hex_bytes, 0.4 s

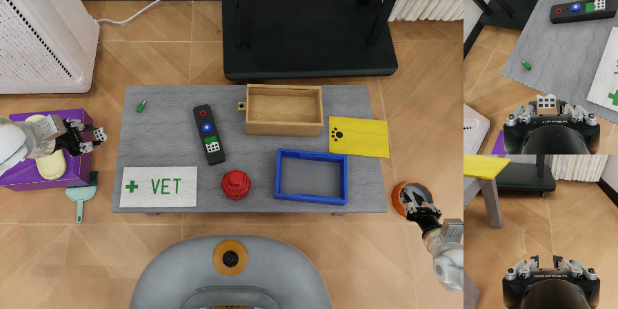R 563 1019 237, 7 62 78, 100 -8 -2, 26. L -363 817 351, 25 86 43, 42 30 -85, 35. Camera 1198, 0 94 34, 100 0 0

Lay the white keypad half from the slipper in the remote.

63D94690476A6E9910C118FD85C854784815976FFF
